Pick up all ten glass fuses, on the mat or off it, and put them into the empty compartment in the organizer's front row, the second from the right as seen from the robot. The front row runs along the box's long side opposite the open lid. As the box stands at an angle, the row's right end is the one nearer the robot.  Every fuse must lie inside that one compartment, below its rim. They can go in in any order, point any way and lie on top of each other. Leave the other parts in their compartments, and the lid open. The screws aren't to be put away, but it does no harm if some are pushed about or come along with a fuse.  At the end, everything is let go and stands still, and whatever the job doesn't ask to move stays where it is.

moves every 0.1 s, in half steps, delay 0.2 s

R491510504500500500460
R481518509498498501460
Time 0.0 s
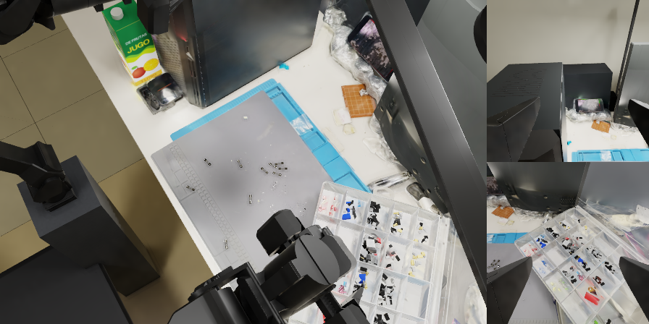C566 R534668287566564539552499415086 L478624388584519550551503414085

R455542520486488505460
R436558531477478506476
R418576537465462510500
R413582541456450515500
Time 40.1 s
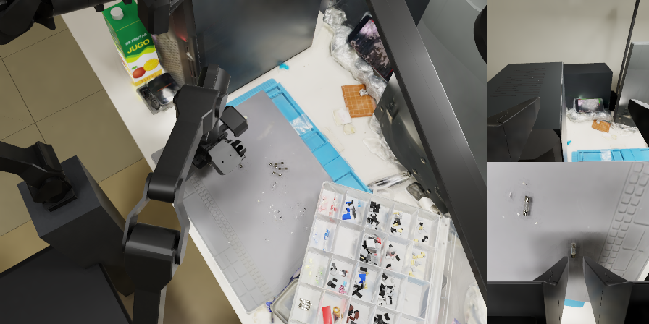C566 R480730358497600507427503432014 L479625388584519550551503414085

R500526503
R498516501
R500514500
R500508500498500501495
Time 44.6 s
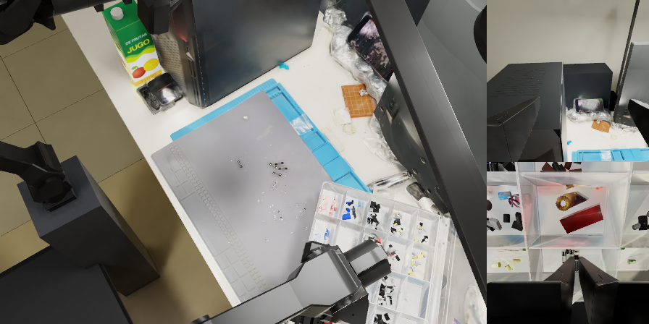C566 R527716278501600500471500404002 L479625388584519550551503414085

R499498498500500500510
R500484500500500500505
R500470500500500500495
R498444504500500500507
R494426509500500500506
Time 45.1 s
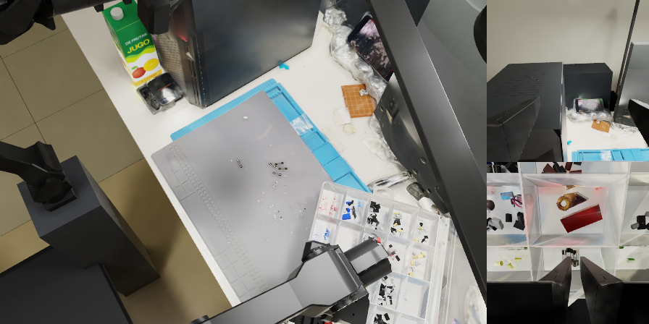C566 R527712279501600500471500404011 L479625388584519550551503414085

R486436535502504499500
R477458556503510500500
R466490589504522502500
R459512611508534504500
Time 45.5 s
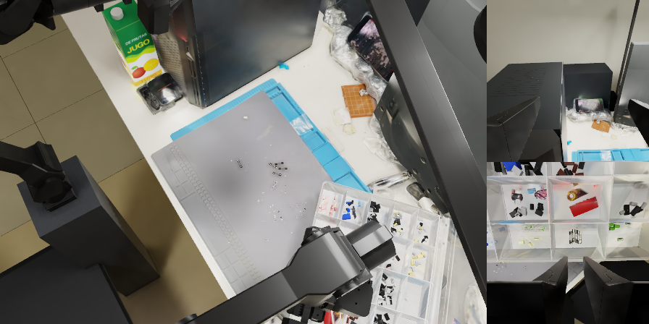C566 R524701285501600500468501405015 L479625388584519550551503414085

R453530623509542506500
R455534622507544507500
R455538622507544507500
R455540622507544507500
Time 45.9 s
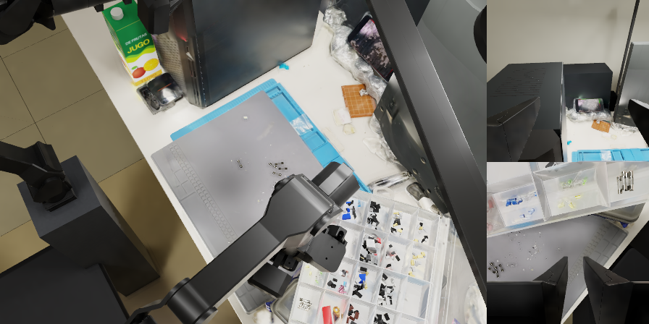C566 R515707311499600505441503419015 L479625388584519550551503414085

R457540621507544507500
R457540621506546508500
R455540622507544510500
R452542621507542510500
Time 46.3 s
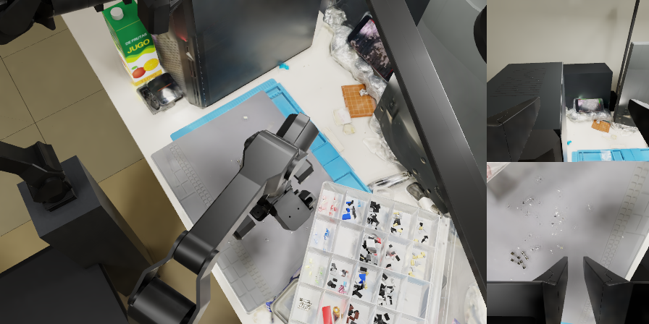C566 R506716335497599510419504441015 L479625388584519550551503414085

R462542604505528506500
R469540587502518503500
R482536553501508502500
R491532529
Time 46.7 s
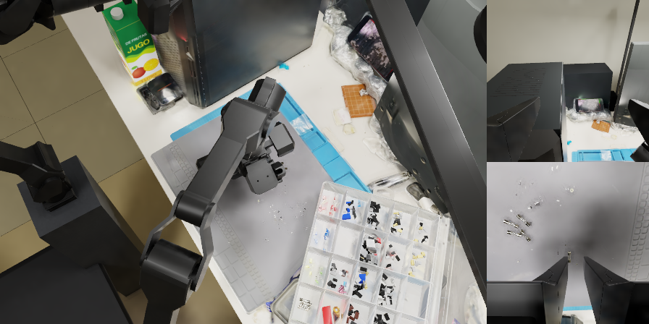C566 R498725354496599513410502456015 L479625388584519550551503414085

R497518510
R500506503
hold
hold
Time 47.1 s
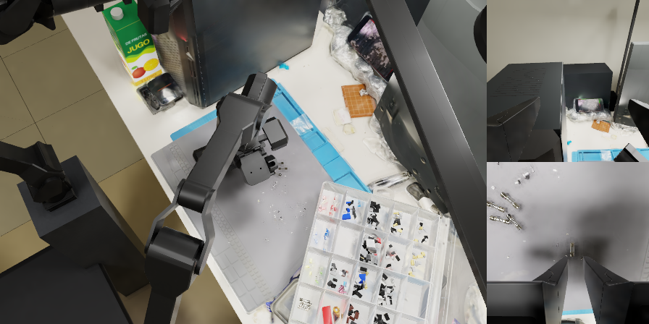C566 R498728356496599513409502458015 L479625388584519550551503414085

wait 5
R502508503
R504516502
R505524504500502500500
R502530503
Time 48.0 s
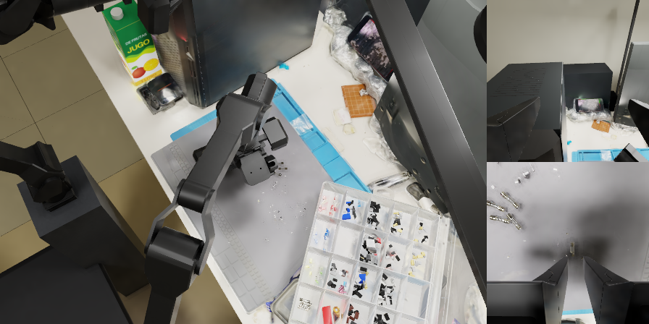C566 R498729357496599514409502458015 L479625388584519550551503414085

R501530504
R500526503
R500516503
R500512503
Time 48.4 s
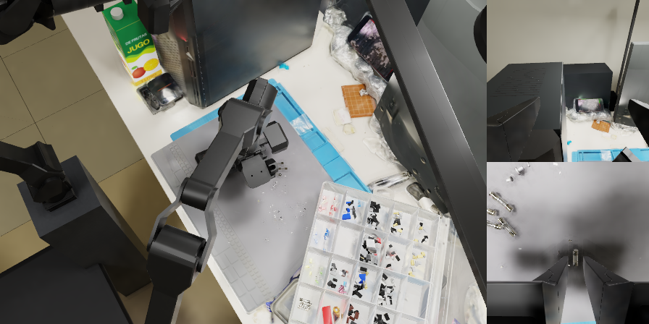C566 R498735357496599514409502458015 L479625388584519550551503414085

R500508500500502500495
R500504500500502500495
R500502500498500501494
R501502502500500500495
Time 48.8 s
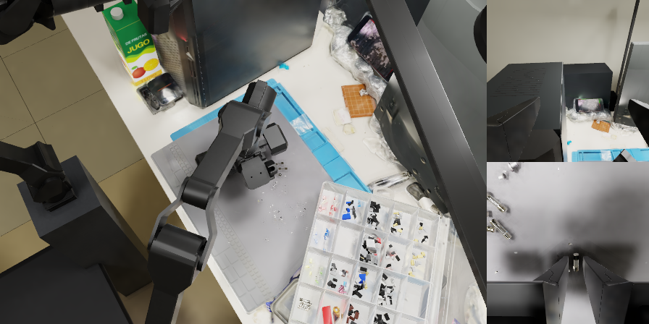C566 R498736358496599514409502458007 L479625388584519550551503414085

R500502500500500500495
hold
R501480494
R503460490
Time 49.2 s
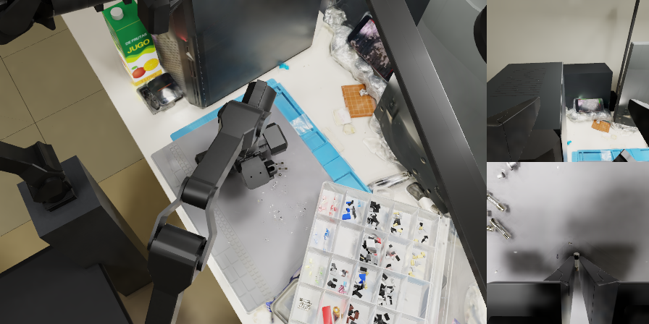C566 R498736358496599514409502459003 L479625388584519550551503414085

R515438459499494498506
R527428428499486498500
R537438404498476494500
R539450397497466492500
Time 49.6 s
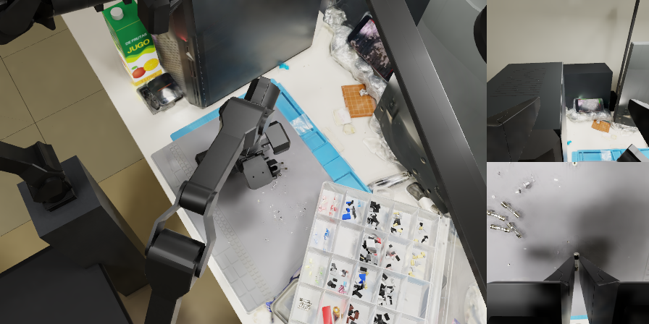C566 R502724348496599513412502453003 L479625388584519550551503414085

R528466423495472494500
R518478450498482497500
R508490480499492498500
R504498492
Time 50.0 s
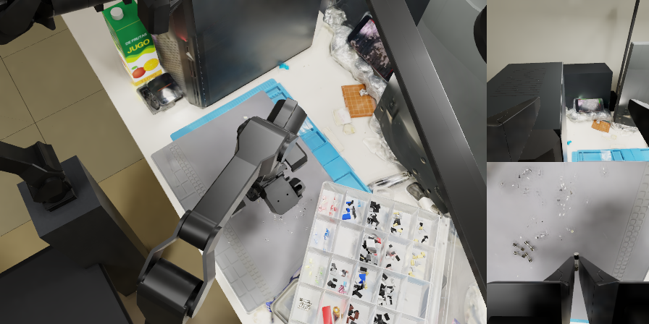C566 R507718335497599510420503440003 L479625388584519550551503414085

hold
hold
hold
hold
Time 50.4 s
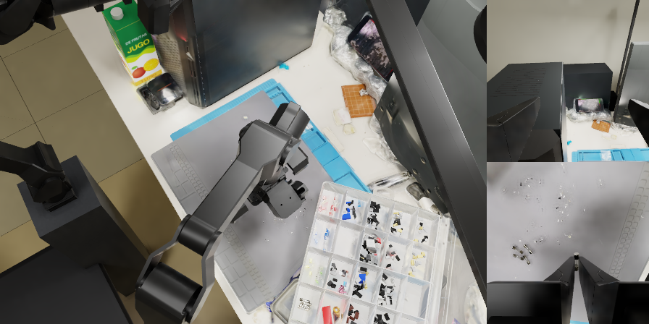C566 R507717334497599510422503438003 L479625388584519550551503414085

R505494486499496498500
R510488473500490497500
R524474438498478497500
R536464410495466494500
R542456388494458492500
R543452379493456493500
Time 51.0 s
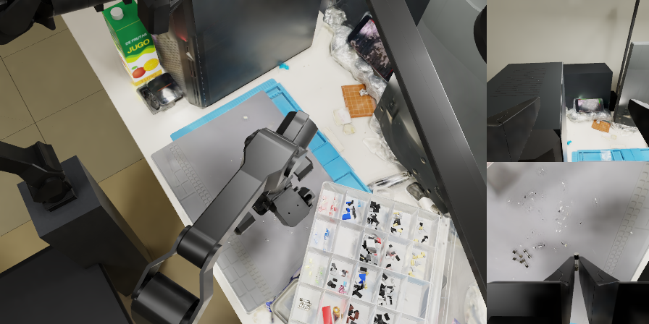C566 R512712323497600508431504428003 L479625388584519550551503414085

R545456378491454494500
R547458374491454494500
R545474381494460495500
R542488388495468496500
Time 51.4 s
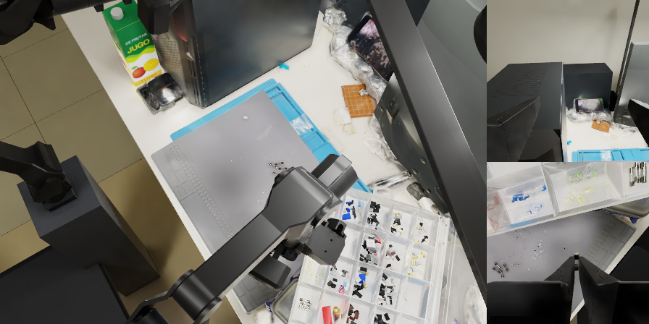C566 R521703299500600503456502410003 L479625388584519550551503414085

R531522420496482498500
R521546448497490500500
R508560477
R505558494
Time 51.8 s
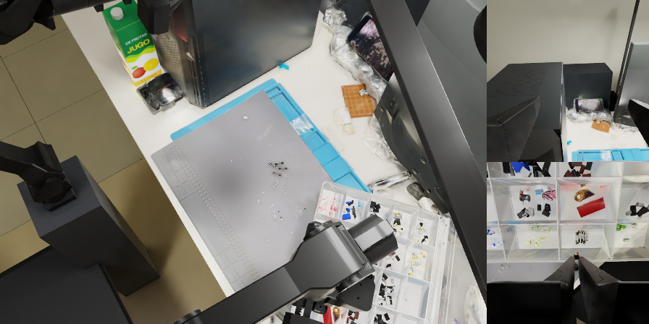C566 R527707281500600500471500404003 L479625388584519550551503414085

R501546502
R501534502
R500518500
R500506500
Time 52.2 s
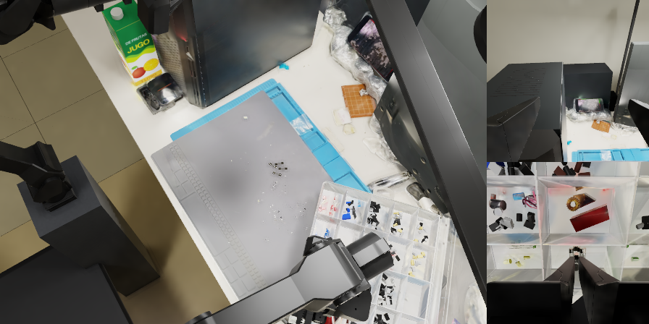C566 R528715280501600500471500404003 L479625388584519550551503414085

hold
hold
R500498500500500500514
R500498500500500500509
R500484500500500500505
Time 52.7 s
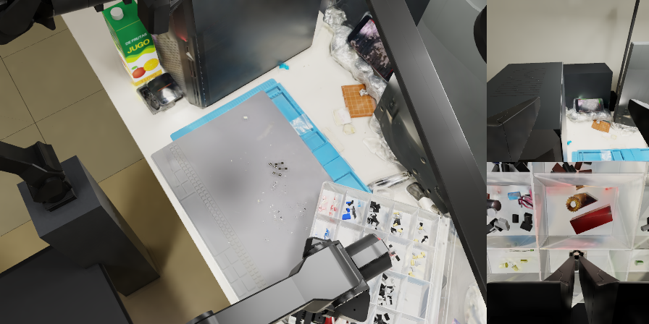C566 R528716280501600500471500404006 L479625388584519550551503414085

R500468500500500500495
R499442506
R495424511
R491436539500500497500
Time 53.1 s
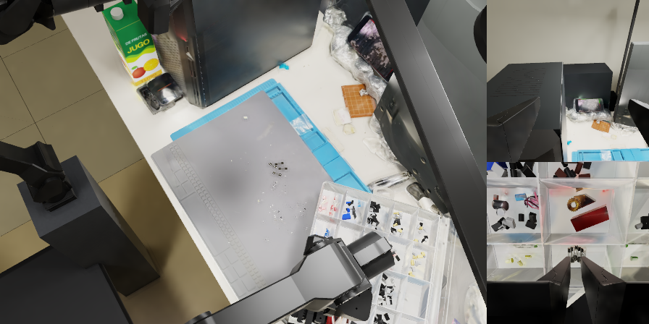C566 R528708281500600500471500404010 L479625388584519550551503414085

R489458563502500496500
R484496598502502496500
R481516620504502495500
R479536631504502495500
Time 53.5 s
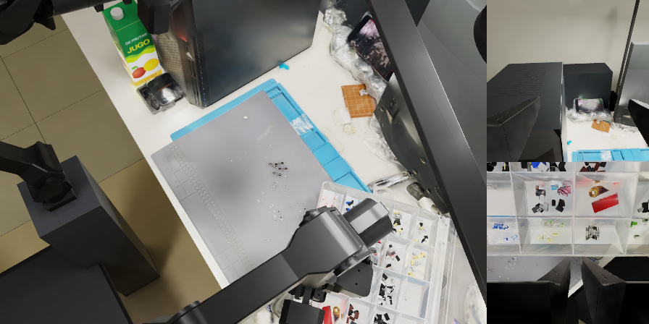C566 R525702296503600501471502404010 L479625388584519550551503414085

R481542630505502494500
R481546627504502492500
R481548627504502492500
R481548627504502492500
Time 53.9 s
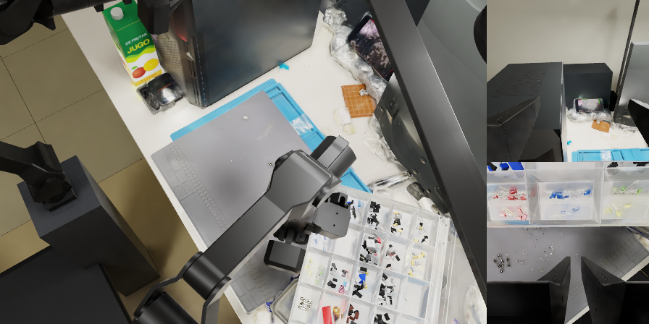C566 R522710318507600504470506405010 L479625388584519550551503414085

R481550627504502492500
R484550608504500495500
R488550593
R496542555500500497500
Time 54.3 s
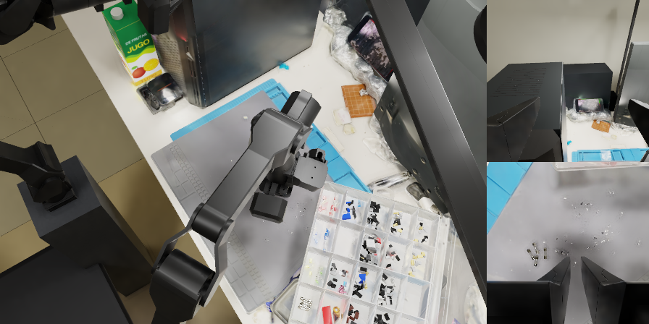C566 R518720343513599506470509405010 L479625388584519550551503414085

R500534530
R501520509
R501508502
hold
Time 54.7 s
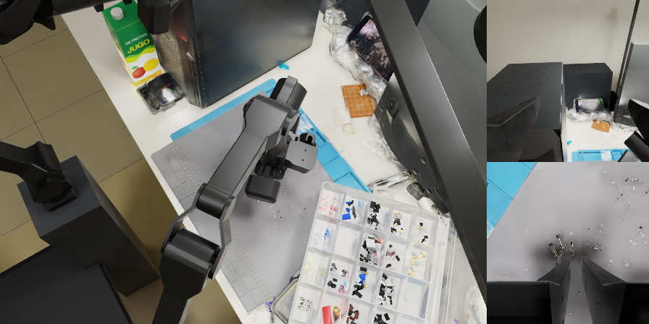C566 R517728350514599506470510405010 L479625388584519550551503414085

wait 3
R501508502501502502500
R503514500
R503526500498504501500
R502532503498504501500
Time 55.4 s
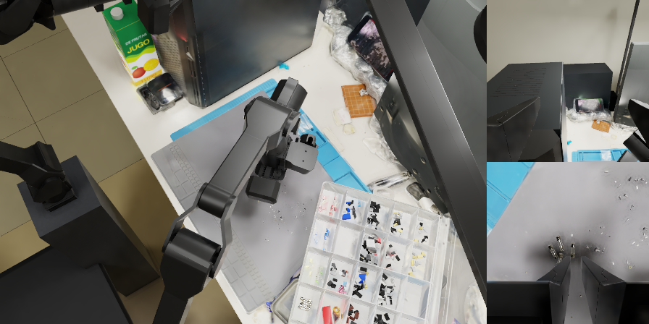C566 R518729351514599506469510406010 L479625388584519550551503414085

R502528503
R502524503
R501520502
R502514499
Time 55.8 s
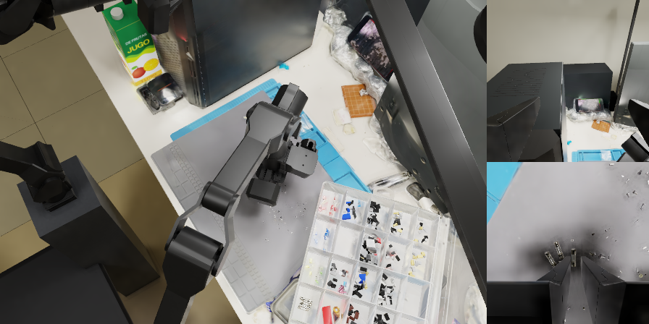C566 R518734351514599506467510406010 L479625388584519550551503414085

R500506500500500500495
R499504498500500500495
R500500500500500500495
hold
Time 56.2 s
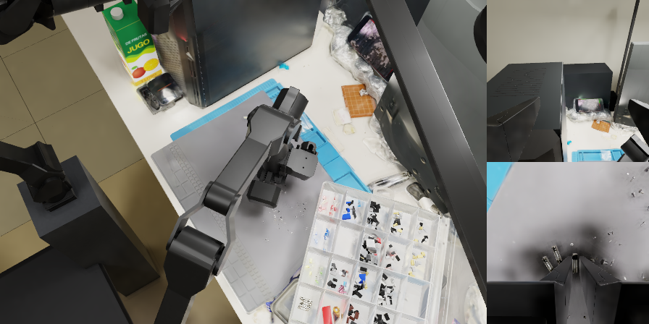C566 R519736351514599506467510406003 L479625388584519550551503414085

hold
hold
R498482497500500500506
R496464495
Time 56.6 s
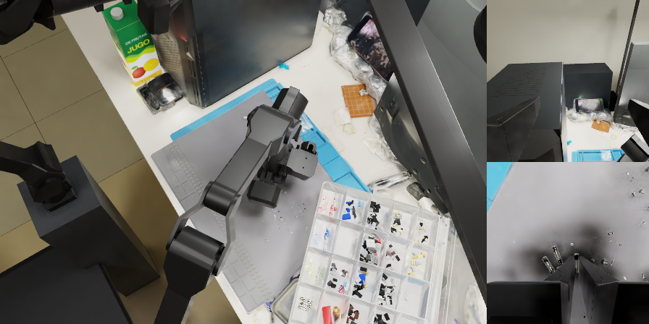C566 R519736351514599506467510406003 L479625388584519550551503414085

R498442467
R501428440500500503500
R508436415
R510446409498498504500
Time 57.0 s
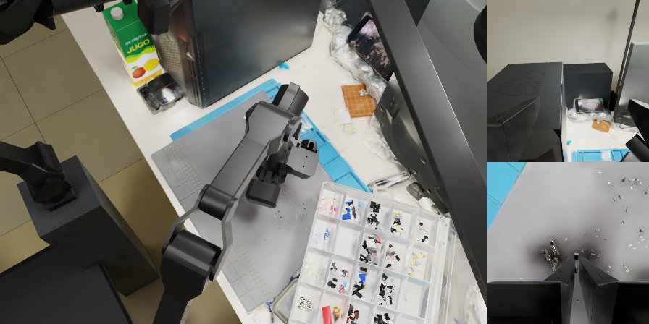C566 R519725345514599506467510406003 L479625388584519550551503414085

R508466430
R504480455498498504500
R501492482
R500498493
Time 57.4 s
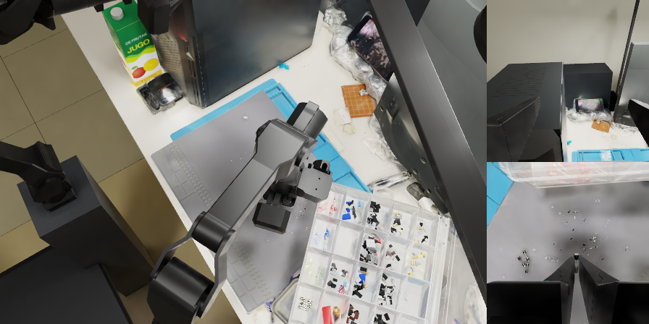C566 R520717331511599504467507406003 L479625388584519550551503414085

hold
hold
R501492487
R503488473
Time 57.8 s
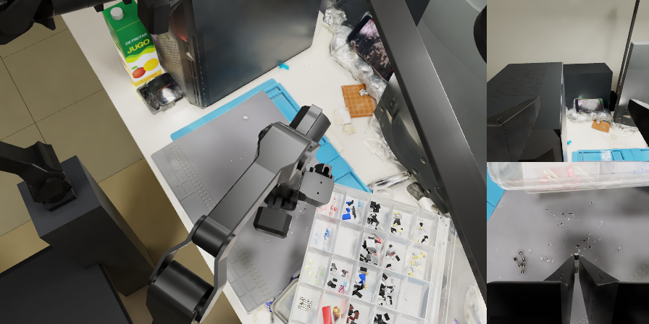C566 R520717330510599504467507406003 L479625388584519550551503414085

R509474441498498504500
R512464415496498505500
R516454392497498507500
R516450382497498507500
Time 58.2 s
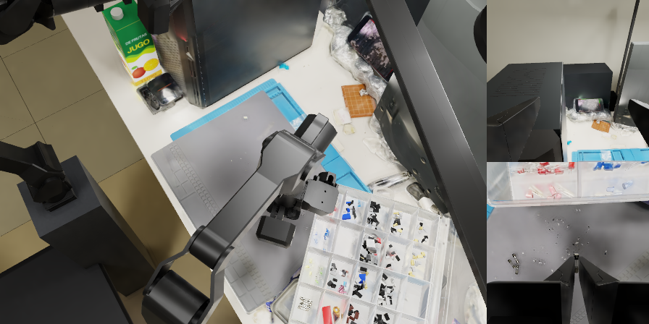C566 R522711317507600503468505405003 L479625388584519550551503414085

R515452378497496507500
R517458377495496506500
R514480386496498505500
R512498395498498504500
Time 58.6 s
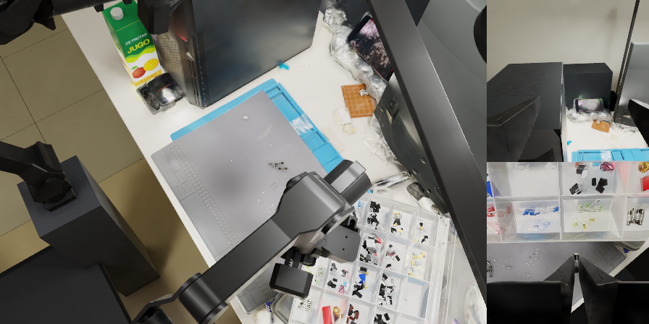C566 R525702296503600501470502405002 L479625388584519550551503414085

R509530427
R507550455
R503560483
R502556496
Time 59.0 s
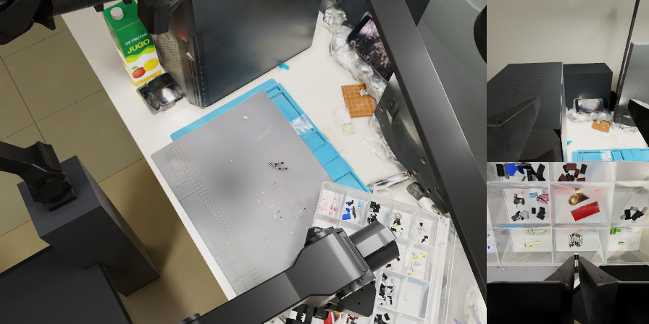C566 R527708279501600500471500404002 L479625388584519550551503414085

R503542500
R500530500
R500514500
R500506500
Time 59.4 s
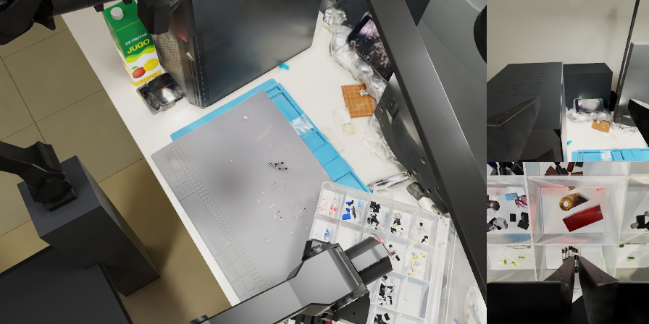C566 R527715279501600500471501404002 L479625388584519550551503414085

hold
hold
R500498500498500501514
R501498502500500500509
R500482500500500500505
